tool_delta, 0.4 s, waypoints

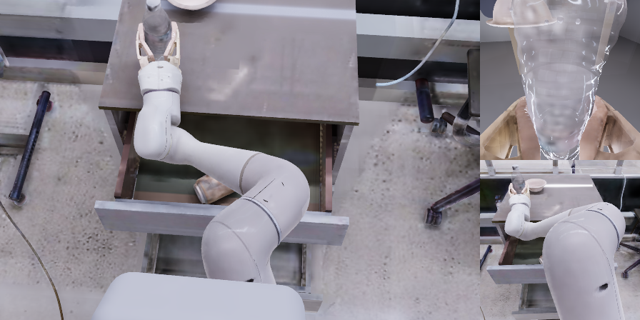R -185 1008 892, -7 -28 96, -100 0 -7, 58. Camera 1121, 0 88 48, 100 0 0

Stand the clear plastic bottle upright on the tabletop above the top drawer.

R505500498500500500460
